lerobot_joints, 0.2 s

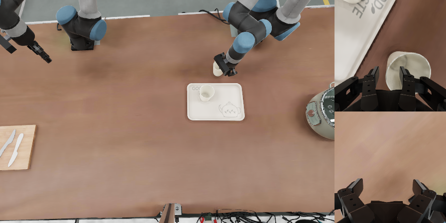R joints -204 -117 115 -89 -91 18, 330 -531 326, 2 -2 -100, -67 -75 0, 85. L joints -231 -92 139 -135 -98 10, 294 320 73, -12 -6 -99, -87 -47 14, 38. Camera 864 36 1053, -33 -3 -94, 2 100 -4
{"right_j1.pos": -203.9, "right_j2.pos": -117.1, "right_j3.pos": 114.8, "right_j4.pos": -88.9, "right_j5.pos": -90.6, "right_j6.pos": 17.8, "right_grip.pos": 100, "left_j1.pos": -231.2, "left_j2.pos": -92.2, "left_j3.pos": 139.0, "left_j4.pos": -135.2, "left_j5.pos": -97.8, "left_j6.pos": 10.4, "left_grip.pos": 45}

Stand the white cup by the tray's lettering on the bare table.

{"right_j1.pos": -203.9, "right_j2.pos": -117.1, "right_j3.pos": 114.8, "right_j4.pos": -88.9, "right_j5.pos": -90.6, "right_j6.pos": 17.8, "right_grip.pos": 100, "left_j1.pos": -230.6, "left_j2.pos": -95.1, "left_j3.pos": 136.9, "left_j4.pos": -130.4, "left_j5.pos": -97.8, "left_j6.pos": 10.9, "left_grip.pos": 45}
